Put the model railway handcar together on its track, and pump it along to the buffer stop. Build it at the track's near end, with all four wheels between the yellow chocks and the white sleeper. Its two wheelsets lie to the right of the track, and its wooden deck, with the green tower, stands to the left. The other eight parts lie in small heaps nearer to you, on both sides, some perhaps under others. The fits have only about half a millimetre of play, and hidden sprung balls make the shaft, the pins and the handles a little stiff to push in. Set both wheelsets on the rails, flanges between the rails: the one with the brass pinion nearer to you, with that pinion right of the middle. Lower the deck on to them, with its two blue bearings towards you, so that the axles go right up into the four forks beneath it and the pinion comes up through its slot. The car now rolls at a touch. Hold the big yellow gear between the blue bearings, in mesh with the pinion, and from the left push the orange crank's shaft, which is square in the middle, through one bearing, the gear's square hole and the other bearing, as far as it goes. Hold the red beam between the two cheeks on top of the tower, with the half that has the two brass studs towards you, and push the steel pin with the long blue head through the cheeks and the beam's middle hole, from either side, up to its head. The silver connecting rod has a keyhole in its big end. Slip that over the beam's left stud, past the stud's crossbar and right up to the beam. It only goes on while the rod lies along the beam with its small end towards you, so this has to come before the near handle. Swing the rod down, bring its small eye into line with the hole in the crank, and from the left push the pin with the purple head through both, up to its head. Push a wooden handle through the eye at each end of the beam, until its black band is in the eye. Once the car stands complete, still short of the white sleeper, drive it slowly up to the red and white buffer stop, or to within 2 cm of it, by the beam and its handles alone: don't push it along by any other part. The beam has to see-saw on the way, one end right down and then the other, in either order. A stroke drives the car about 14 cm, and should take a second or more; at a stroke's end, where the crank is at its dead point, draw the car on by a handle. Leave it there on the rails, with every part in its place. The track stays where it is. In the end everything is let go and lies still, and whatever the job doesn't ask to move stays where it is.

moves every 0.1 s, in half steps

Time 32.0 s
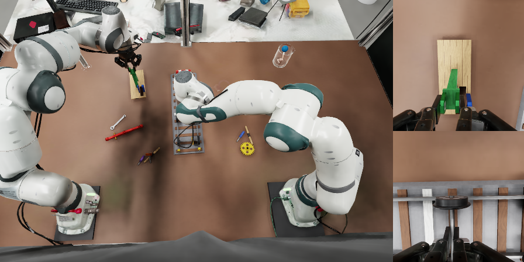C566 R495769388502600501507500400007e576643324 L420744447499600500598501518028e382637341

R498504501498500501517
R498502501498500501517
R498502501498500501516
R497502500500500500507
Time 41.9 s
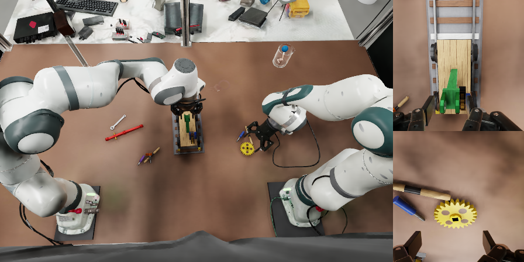C566 R575769349451582470551499414087e623614308 L496735371500600500600500509050e399624314

hold
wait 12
L498466501500498500500
L497434500500494500500
L488426494501486502505
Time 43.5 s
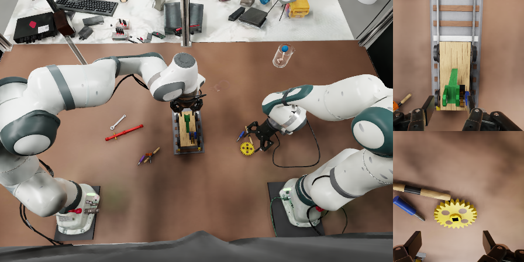C566 R575769349451582470551499414087e623614308 L495727372500600500599500512051e398623313

L482448486501478502505
L479484483501470502500
L477494483502466503500
L472494483502464503500
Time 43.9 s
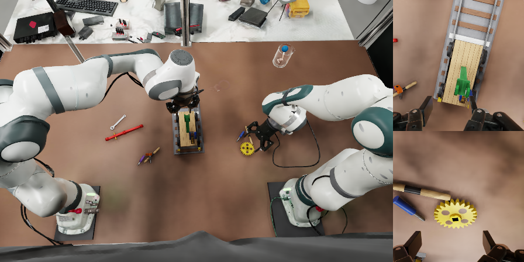C566 R575769349451582470551499414087e623614308 L491723369497600501594502534055e395620308

L474492482502462503500
L471494485503462500500
L473494481503462500500
L473494481503462500500
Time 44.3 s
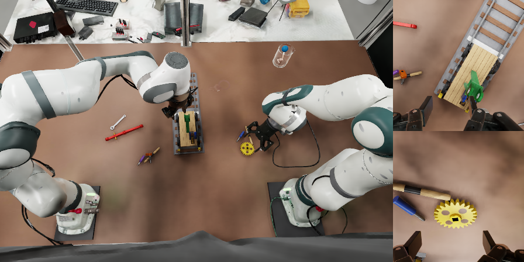C566 R575769349451582470551499414087e623614308 L486721366495600503580502560055e391618304

L474494482503462500500
L475496484502462499500
L472496483502462499500
L474496482502462499500
